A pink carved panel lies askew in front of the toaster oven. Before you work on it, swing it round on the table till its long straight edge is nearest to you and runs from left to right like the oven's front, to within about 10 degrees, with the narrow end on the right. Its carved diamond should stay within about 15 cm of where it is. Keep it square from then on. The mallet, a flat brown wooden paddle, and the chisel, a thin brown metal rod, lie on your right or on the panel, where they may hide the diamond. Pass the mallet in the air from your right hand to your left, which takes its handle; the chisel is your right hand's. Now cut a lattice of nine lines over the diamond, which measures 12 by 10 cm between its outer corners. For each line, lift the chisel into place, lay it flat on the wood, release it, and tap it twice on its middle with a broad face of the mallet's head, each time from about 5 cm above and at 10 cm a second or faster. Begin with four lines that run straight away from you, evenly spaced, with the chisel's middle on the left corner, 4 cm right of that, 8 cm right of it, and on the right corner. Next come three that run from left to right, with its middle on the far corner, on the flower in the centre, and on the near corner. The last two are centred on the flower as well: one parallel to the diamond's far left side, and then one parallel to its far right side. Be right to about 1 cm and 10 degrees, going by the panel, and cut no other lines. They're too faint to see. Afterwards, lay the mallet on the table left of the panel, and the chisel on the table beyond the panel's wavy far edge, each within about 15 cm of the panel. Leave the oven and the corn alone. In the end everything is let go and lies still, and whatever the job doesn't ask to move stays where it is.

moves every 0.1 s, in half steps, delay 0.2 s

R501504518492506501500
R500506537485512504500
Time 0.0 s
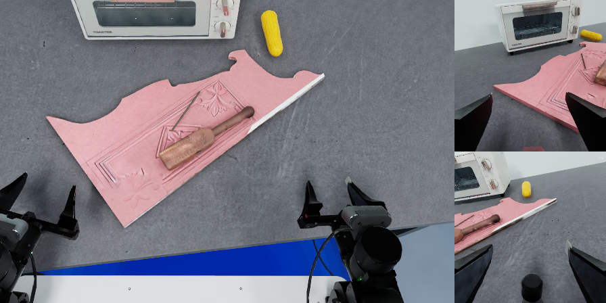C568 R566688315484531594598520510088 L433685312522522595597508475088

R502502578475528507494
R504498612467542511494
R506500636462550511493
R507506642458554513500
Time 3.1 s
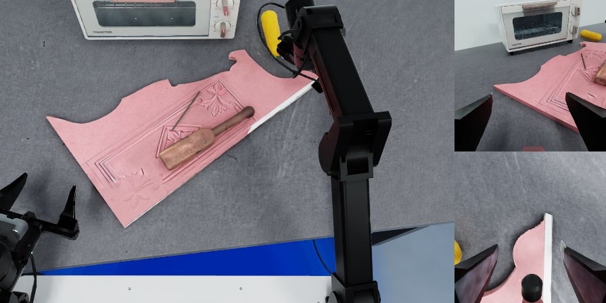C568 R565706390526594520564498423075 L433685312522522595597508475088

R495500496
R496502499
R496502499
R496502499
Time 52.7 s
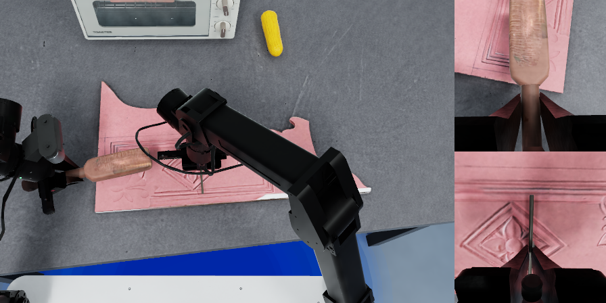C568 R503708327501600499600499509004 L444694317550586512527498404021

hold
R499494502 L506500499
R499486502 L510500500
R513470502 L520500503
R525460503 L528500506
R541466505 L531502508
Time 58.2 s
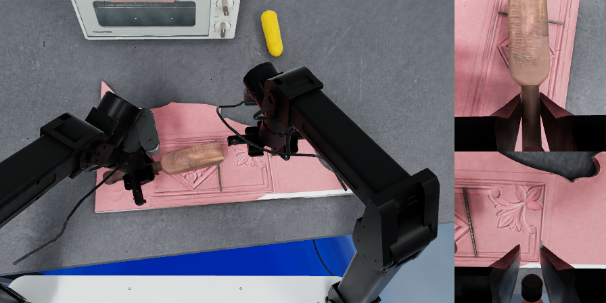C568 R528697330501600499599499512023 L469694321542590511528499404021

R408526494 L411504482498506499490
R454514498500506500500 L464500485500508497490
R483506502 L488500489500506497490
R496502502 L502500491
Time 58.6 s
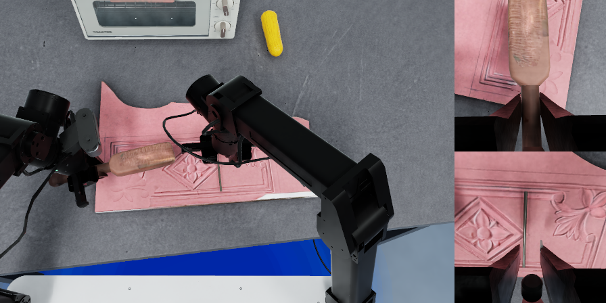C568 R513701329501600499599499511023 L453694320541590511528499404021

R499504502 L502500491
R500504500 L503500492
R500504500 L503500492
L502500494
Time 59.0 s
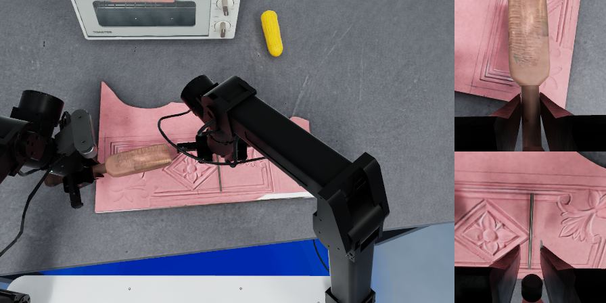C568 R513701329501600499599499511023 L453694319542590511527499404021

hold
hold
hold
hold
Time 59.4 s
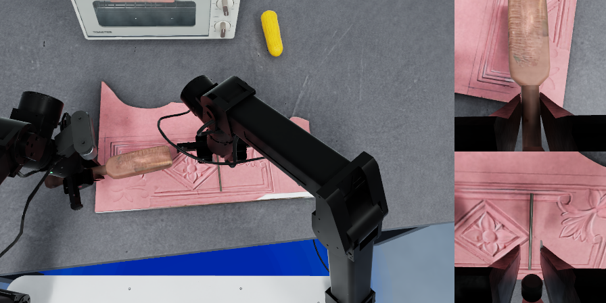C568 R512701329501600499600499510023 L454694319543590510526498403021

R500522500
R500544500
R500546500500498500490
R498532503502498501490
R498514503503498502480
R499506502502498501486
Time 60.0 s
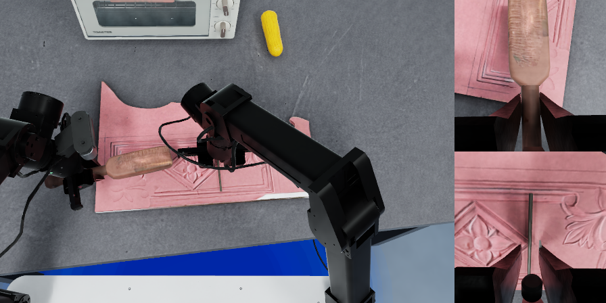C568 R513707329501600498600499510015 L454694319543590510526498403021

hold
hold
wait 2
R500494500 L501500498500490500490
R500486500 L502500494500478500490
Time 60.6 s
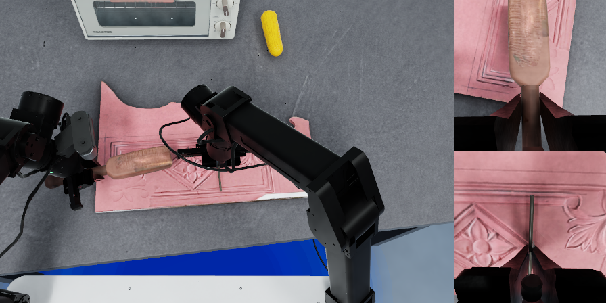C568 R513708329501600499599499510004 L454694319543590510526498403021

R492472507500522500497 L507502490500454500490
R484458511500544500497 L508502489502436501490
R475470517500574500497 L510502487500422503490
R472488514497594498497 L509500492503414502490
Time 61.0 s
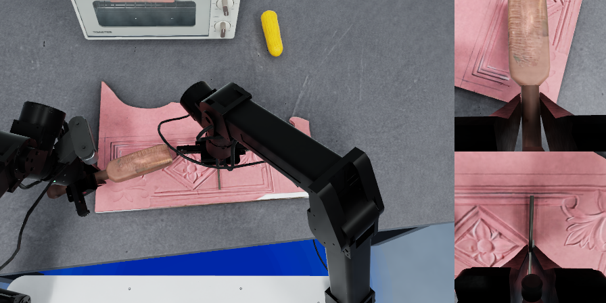C568 R511704331500600500600500500004 L455694315540590517546497411021

R469498515497604498497 L508500493503410502490
R468498516498606499497 L505498494505408504490
R469498519498606499497 L502496497506418502490
R469498519497608498497 L499494502508426503490
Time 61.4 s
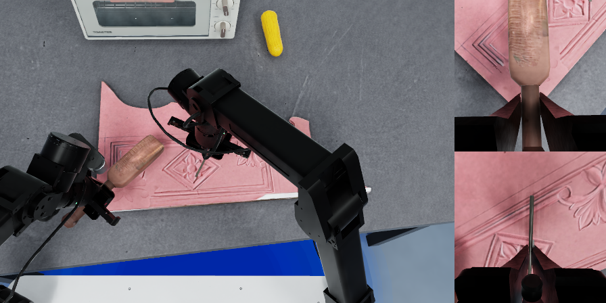C568 R504702335500600500583500445004 L458695310525591532582497443021

R470498517497608498497 L494494508508448503490
R470498513497608498497 L490494513509468504490
R480508507497582498497 L490490517512482504490
R490520503497556498497 L491490518511490506490
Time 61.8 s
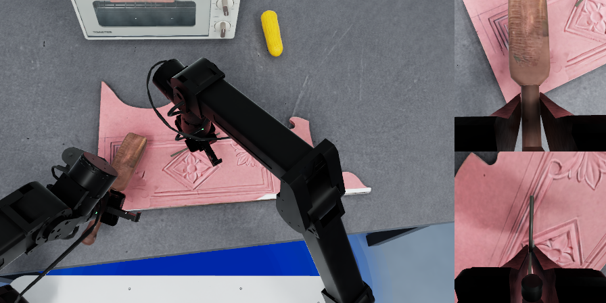C568 R496702340500600501527501404004 L459696307515592537596496471021

R501528498497528498497 L491490518511492506490
R501528498497512498497 L491490518511494506490
R502522497497504498514 L491490518511494506490
R502514497498502499505 L492492517509496504490
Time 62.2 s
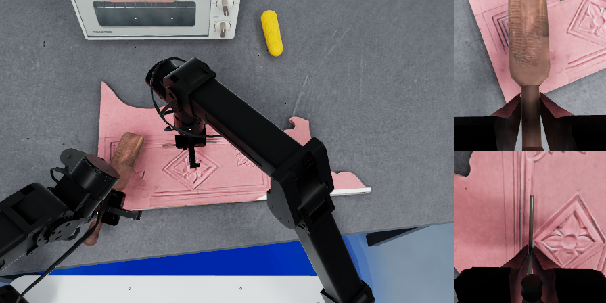C568 R495706341500600500511500401004 L458696307514592538596497472021

R504504495498502499518 L496494512506498502490
R504498495498502499513 L500496507
R504470495498502499510 L499498504
R504446495
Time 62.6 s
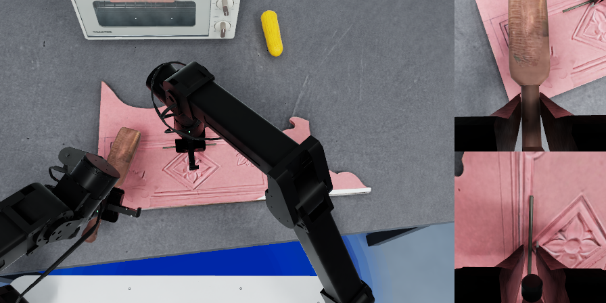C568 R495708341501600500511500401022 L458695309512590541597499474021

R505456494
R507482490
R506498492495502496500
R505498494
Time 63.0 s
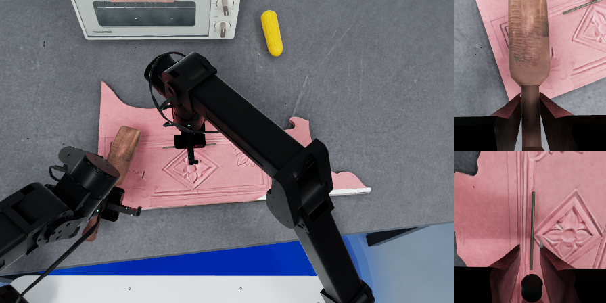C568 R495701341500600500510500401023 L458695309511590541597500474021

R505502494
R505504494
R504502495
R502502497
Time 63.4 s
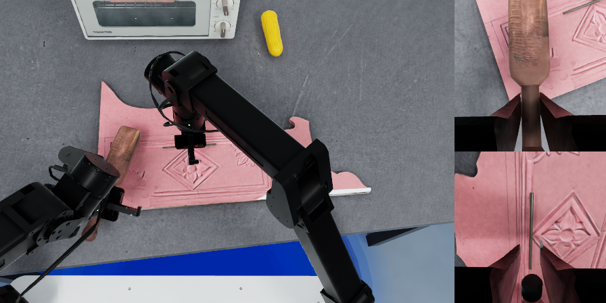C568 R495701341501600500510499400023 L458695309511590541597500474021

hold
hold
hold
hold
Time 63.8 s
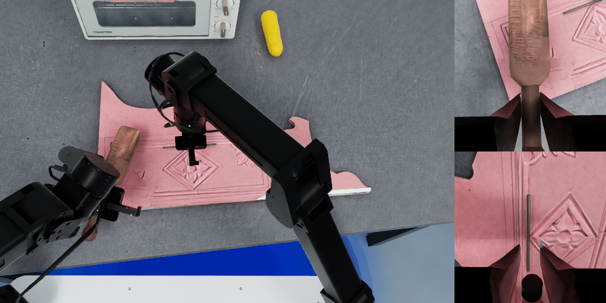C568 R495701341501600499510499400023 L458695309511590541597500474021

hold
R546488505 L548502506
R593476509 L599506511500498500490
R626460518 L648510515
R631456525506498502500 L663510519501494498490
R597470517504496501500 L615488513501494498490
R562480511504494501500 L560464507501494498490
